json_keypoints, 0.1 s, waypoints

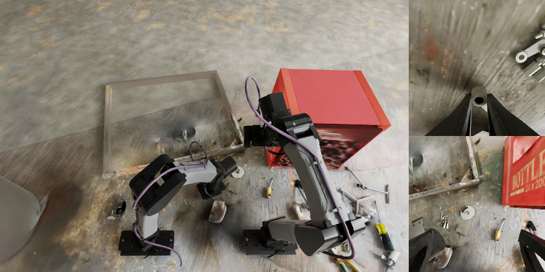R 277 -177 309, 47 -1 -88, 0 -100 1, 90. L 180 -11 21, -1 0 -100, 43 -90 0, 16. Camera -135 32 929, 56 -2 -83, -1 -100 2
{"right": {"points": [220.4, -176.5, 414.6, 276.5, -122.5, 308.1, 276.7, -232.0, 309.1]}, "left": {"points": [181.0, -11.1, 140.9, 187.5, -27.3, 20.8, 172.1, 5.1, 20.9]}}

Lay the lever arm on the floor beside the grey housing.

{"left": {"points": [184.1, -11.6, 150.2, 187.7, -21.2, 30.2, 178.5, -1.6, 30.3]}}
